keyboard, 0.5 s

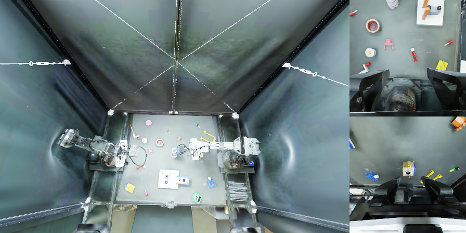R 200 1118 242, 22 98 3, -4 -2 100, 63. L -257 950 171, 28 96 -1, -2 -1 -100, 63. Camera 1252, 3 90 43, 100 -3 0

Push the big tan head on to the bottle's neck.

R> d14 f26 s1 l1
